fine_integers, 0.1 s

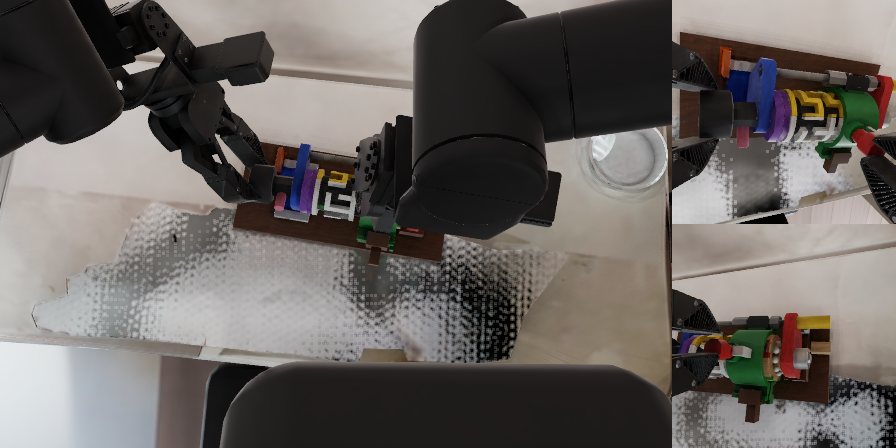R 327 16 146, 23 16 -96, -97 8 -22, 19. L 346 157 67, -31 -46 -83, -94 3 34, 44. Camera 135 36 855, 21 2 -98, 9 -100 0
32691,1638,14632,-19622,20796,-619,1944,34609,15739,6712,18512,-17592,1286,4368

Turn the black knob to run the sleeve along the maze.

29999,1998,13277,-19983,20752,-1197,0,35033,15533,6918,18542,-17705,1531,0
